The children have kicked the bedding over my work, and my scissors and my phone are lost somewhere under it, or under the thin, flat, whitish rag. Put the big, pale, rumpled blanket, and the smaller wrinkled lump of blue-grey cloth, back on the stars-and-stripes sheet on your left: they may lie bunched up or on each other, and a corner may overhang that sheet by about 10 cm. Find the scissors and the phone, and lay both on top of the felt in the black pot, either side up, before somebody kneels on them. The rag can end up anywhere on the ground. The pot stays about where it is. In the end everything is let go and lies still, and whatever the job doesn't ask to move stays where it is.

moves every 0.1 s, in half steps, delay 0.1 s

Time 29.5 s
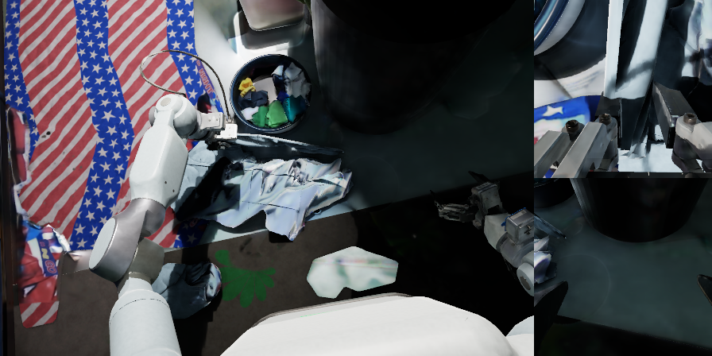C575 R578738303466561571590499544102e627641178 L433775342520598509499510400023e415667252

hold
hold
hold
hold
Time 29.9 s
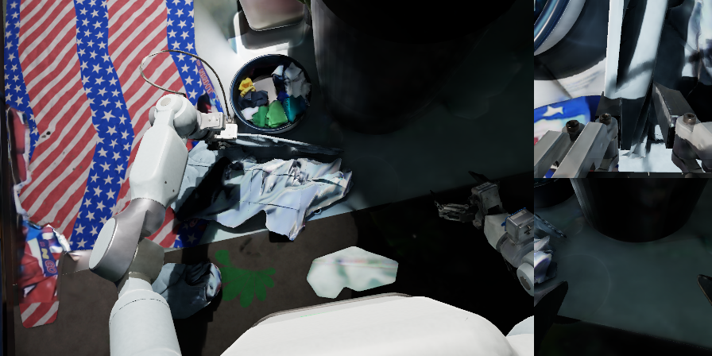C575 R578738303466561571590499544102e627641178 L433775342520598509499510400023e415667252

hold
hold
hold
L499476496502500498490
L500452492505500497490
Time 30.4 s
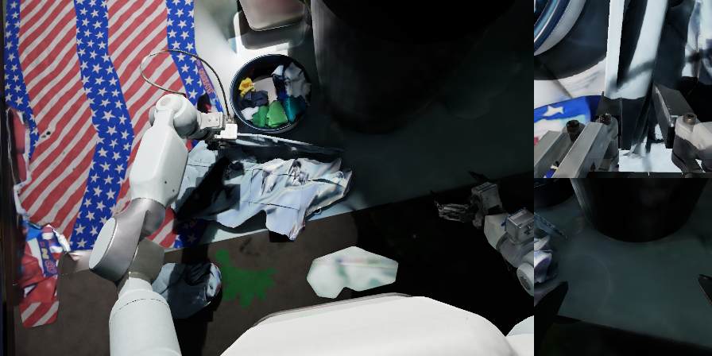C575 R578738303466561571590499544102e627641178 L433775342520598510500510400023e414667251

L501426486509504494490
L506412479510506492490
L507404475510506492490
L511402476510506492490
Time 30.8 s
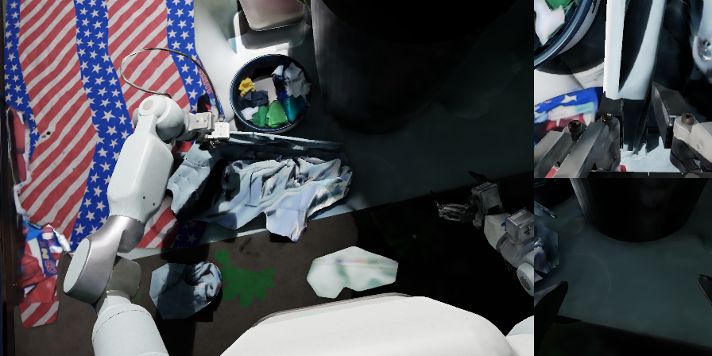C575 R578738303466561571590499544102e627641178 L433758338525596515499516401021e403664241

L512400472512506492490
L509400467512506492490
L508402459512506490490
L509404455512506490490
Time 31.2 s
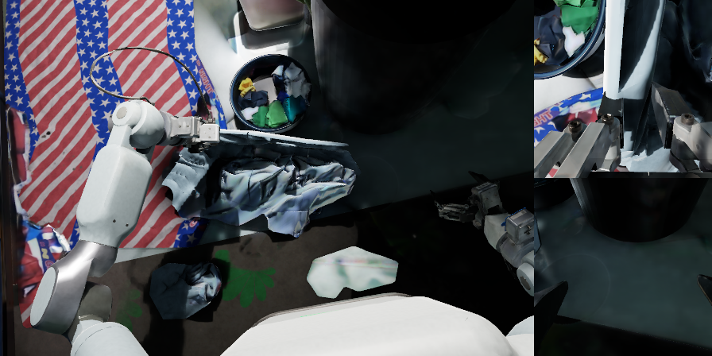C575 R578738303466561571590499544102e627641178 L434740333530593521498522403021e393660230

L506406448512506492490e447454430
L510408443512508492490e447446428
L506408442514508493490
L508410442514506491490
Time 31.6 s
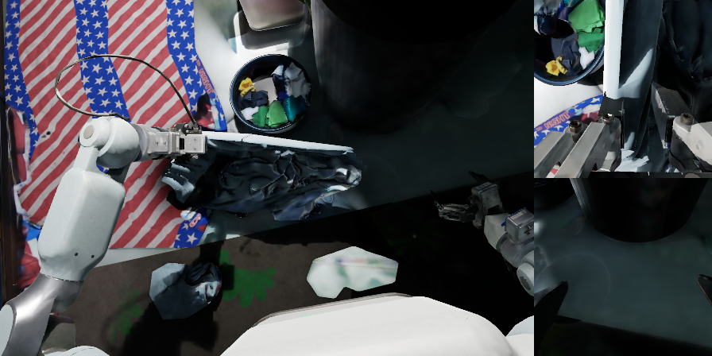C575 R578738303466561571590499544102e627641178 L434722323537589527497530405020e383651217

L504406452514506493490
L502404460513506495490
L502400472513504495490
L500402478513504495490
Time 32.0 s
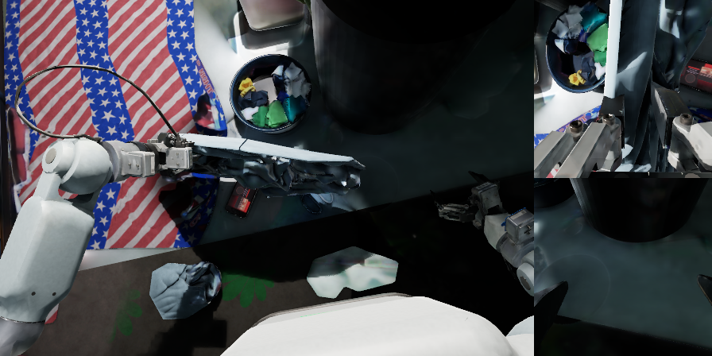C575 R578738303466561571590499544102e627641178 L435703315543584534496539408020e376640204

L499406484511504494490
L496412487511502496490
L498436491509502498490
L499456494506502499490
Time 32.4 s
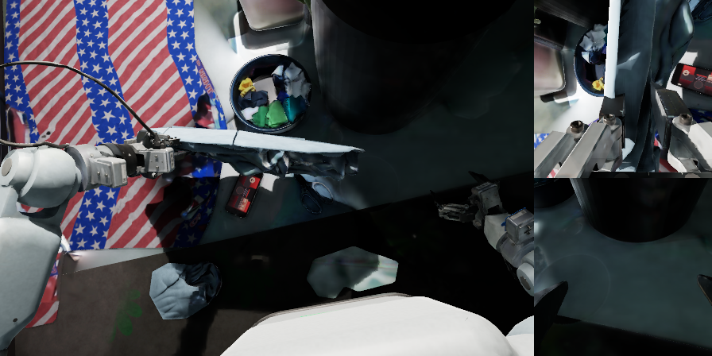C575 R578738303466561571590499544102e627641178 L434683312547578540497547412019e373628196

L501480496
L500492498
hold
hold
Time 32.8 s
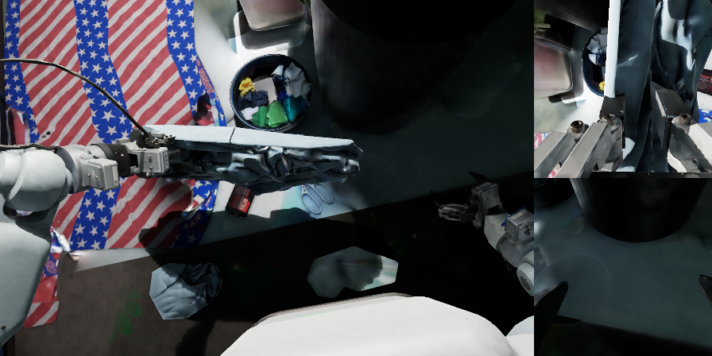C575 R578738303466561571590499544102e627641178 L434680312548578541497548412019e373626195

hold
hold
hold
hold
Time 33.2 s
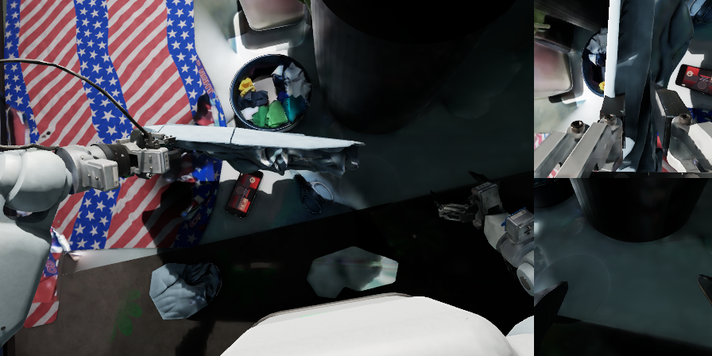C575 R578738303466561571590499544102e627641178 L434680311548578541496548412019e373625195

hold
hold
hold
hold
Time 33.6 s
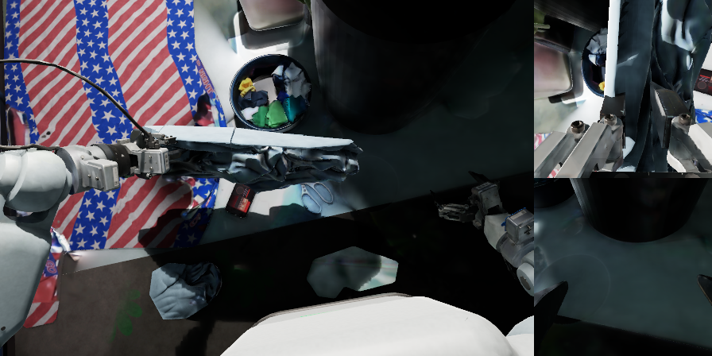C575 R578738303466561571590499544102e627641178 L434680311548578541496548412019e373625195

hold
hold
hold
hold
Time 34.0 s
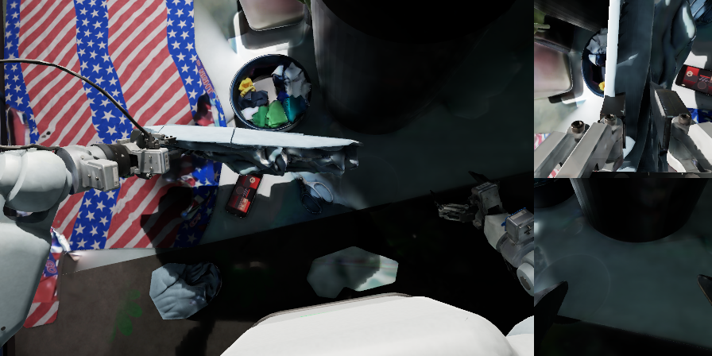C575 R578738303466561571590499544102e627641178 L434680311548578541496548412018e373625195

hold
hold
hold
hold
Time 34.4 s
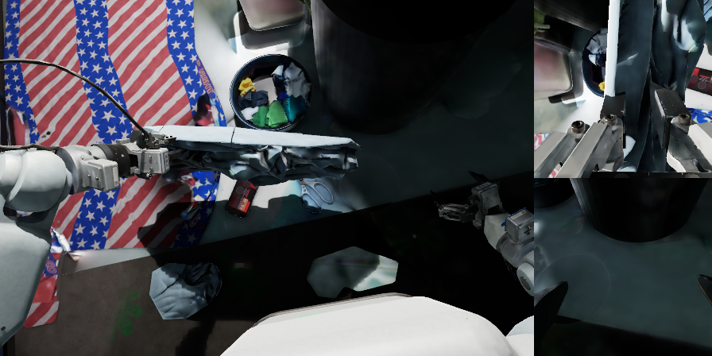C575 R578738303466561571590499544102e627641178 L434680311548578541496548412018e373625195

hold
hold
hold
hold
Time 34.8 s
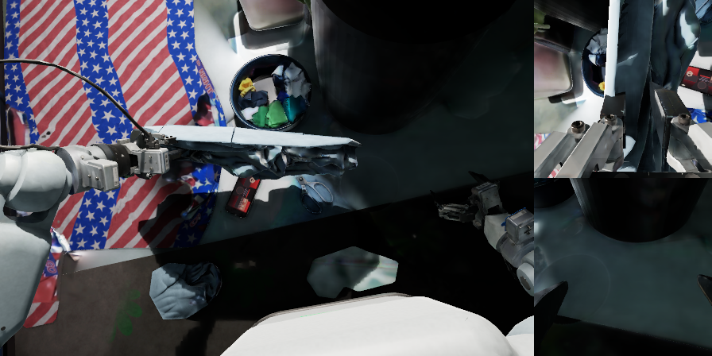C575 R578738303466561571590499544102e627641178 L434680311548578541496548412018e373625195

hold
hold
hold
hold
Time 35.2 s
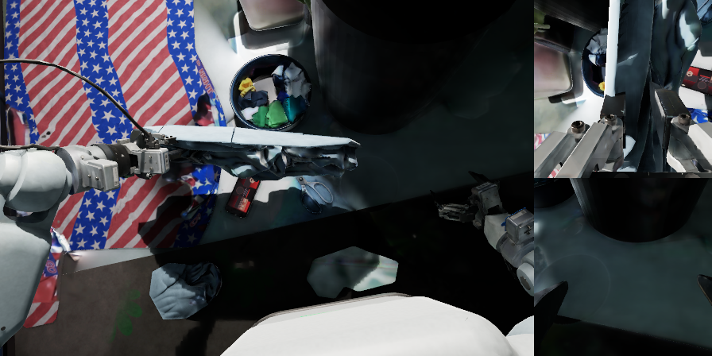C575 R578738303466561571590499544102e627641178 L434680311548578541496548412018e373625195

hold
hold
hold
hold
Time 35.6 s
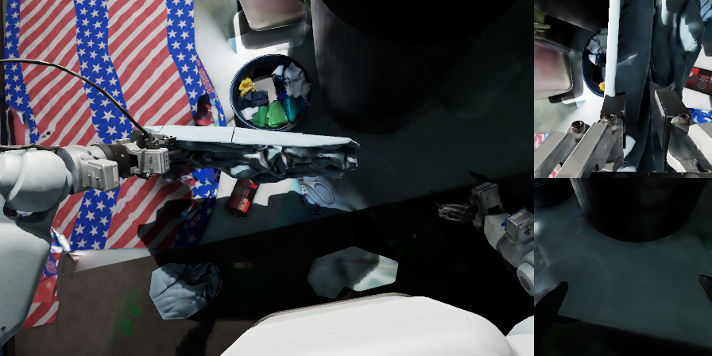C575 R578738303466561571590499544102e627641178 L434680311548578541496548412018e373625194

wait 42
L474500505502496500490
L449498510504490501490
L407496518508482502490
L383494521510476502490
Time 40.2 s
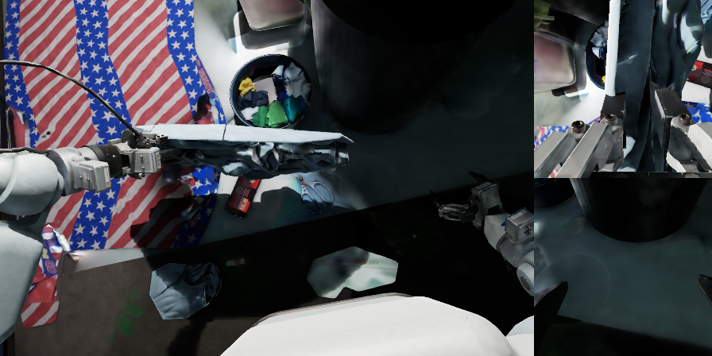C575 R578738303466561571590499544102e627641178 L428680313546577545500550414018e372620192

L365498524509472504490
L363498523509474504490
L361502523509472504490
L358502526509470504490
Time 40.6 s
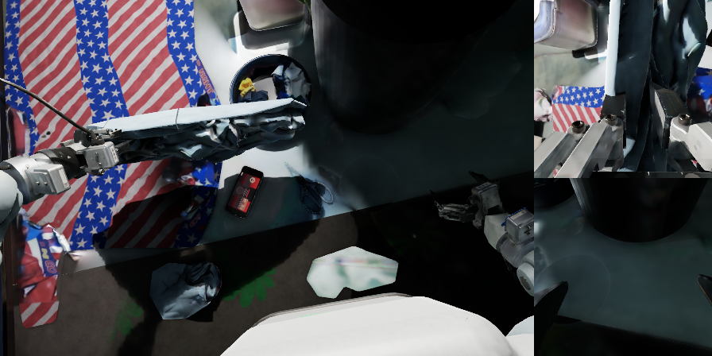C575 R578738303466561571590499544102e627641178 L403678318535573558514558419018e372604186

L360506527507470504490
L360506529509470504490
L361506533511470504490e496516507
L361510533509470506490
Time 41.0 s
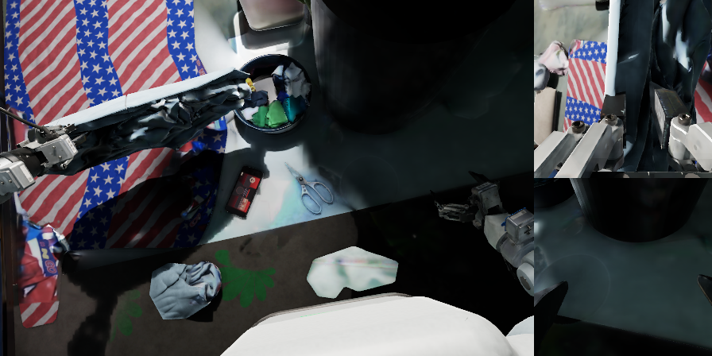C575 R578738303466561571590499544102e627641178 L375679324520570569528563428018e372602186

L363514533509468506490
L362514535509468504490
L363514540509468504490
L363512542509466506490
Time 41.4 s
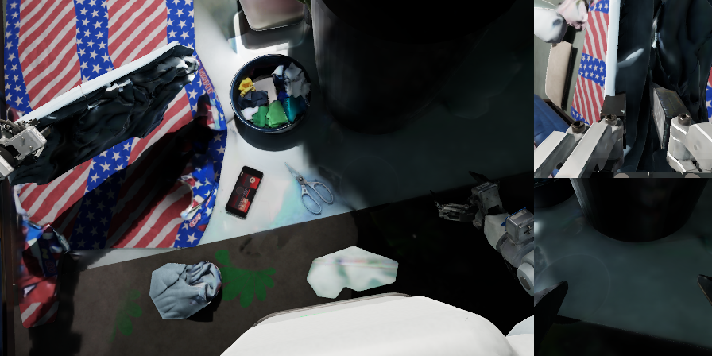C575 R578738303466561571590499544102e627641178 L349683330502566575539568438018e372614189

L365512542509466506490
L369514543511466504490
L385532536509470504490
L402550529507476504490e522570564
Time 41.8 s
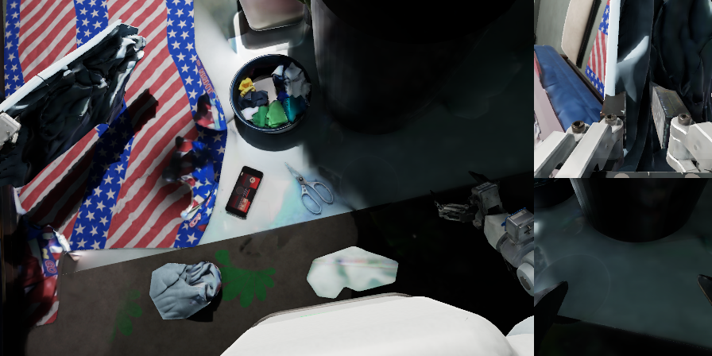C575 R578738303466561571590499544102e627641178 L323687338482562577548573452018e374632198

L441564519504486501490e521558547
L470568508502492498490
L497566495
L515570487502498502490
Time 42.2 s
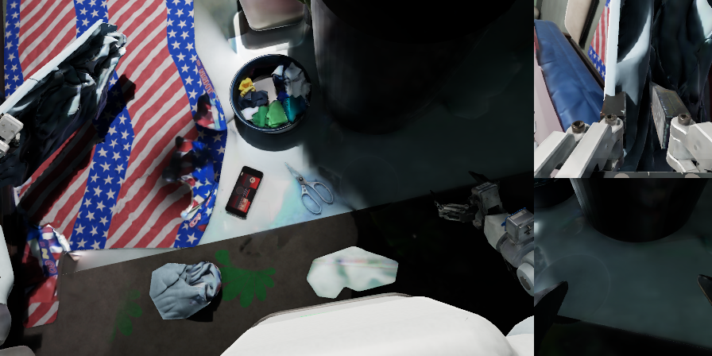C575 R578738303466561571590499544102e627641178 L313700341475560576552575458018e377642205

L545562470503500505490
L572552457503500505490
L583542452503502507490
L585538452503504507490
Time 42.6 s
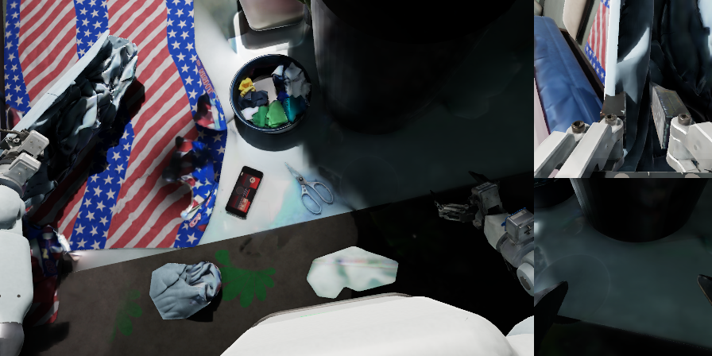C575 R578738303466561571590499544102e627641178 L321711335471556577550578462018e378643197

L586544450503504507490
L581548451505504507490
L577556452505502507490
L572562455503502507490e518522463
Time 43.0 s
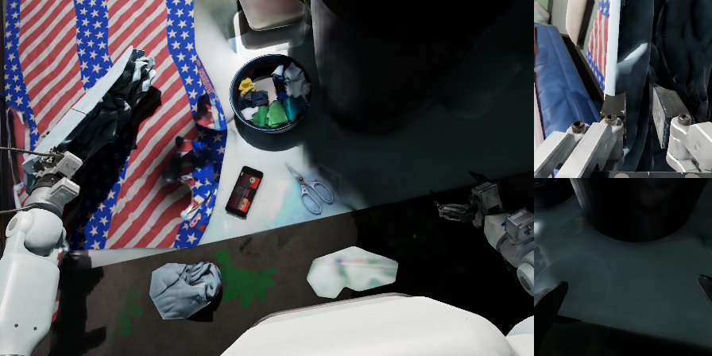C575 R578738303466561571590499544102e627641178 L336719325469552580545582464018e379641186

L571568459503502507490e525536468
L565570460505500505490
L559572463505500505490
L556576464503500507490
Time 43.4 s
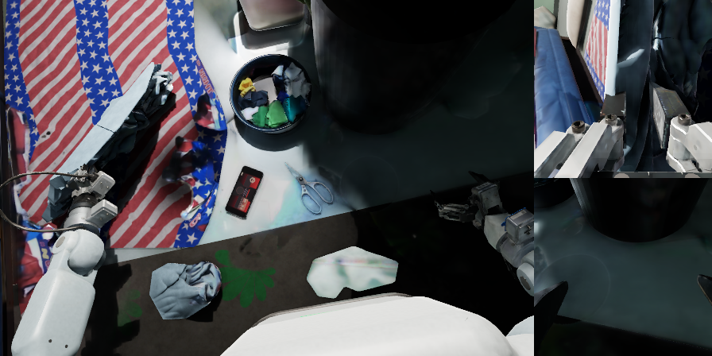C575 R578738303466561571590499544102e627641178 L348731317466547581540586467018e383647180

L547578469503500507490
L543578470503500507490
L534580472503500507490
L531580478503500507490
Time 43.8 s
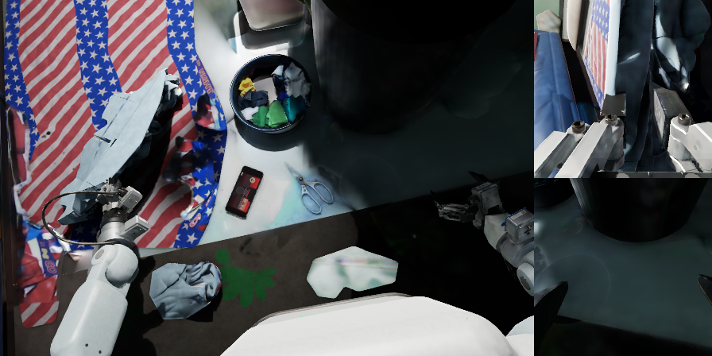C575 R578738303466561571590499544102e627641178 L358747311463541583535589471018e391658178

L527582477503500507490
L527584477501500504490
L518572479499500504490
L507548485
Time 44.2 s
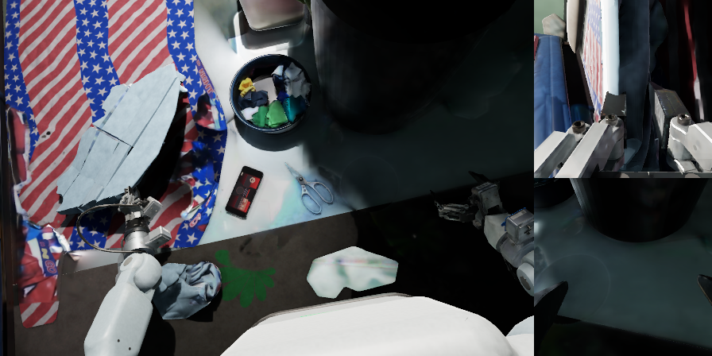C575 R578738303466561571590499544102e627641178 L363759308463538585531591473018e397667180

L499522494502498502533
L499512496500500502533
L500504498500500502528
L500502500500500500510
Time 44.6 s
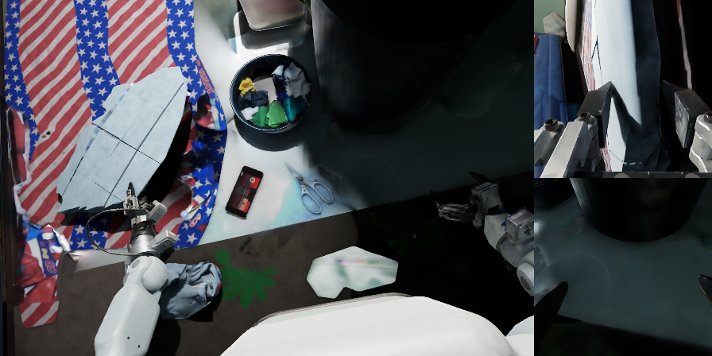C575 R578738303466561571590499544102e627641178 L364763307462537585530592474044e400670181

hold
hold
hold
hold
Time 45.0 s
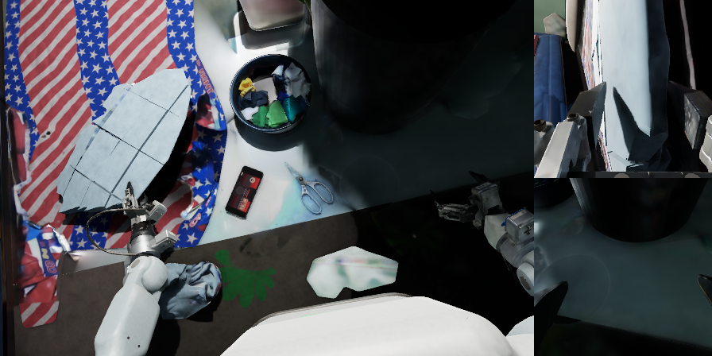C575 R578738303466561571590499544102e627641178 L363763307462537585530592474050e400670180

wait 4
L510492480
L519482459
L530468433498500498500
L538458422497500493500
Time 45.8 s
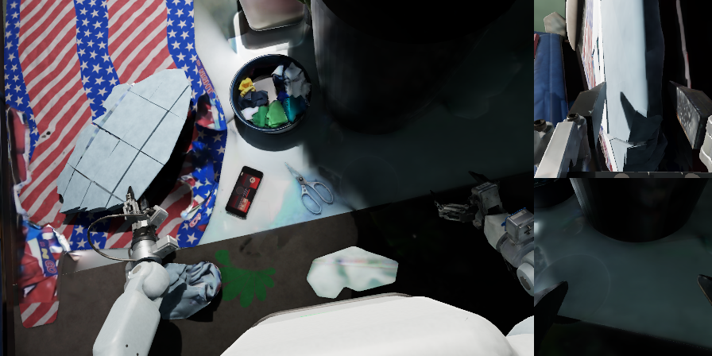C575 R578738303466561571590499544102e627641178 L366761300461537584531591474050e397663175

L538434432494496470500
L535416446490492449500
L534408464493488444505
L539428467495482442505
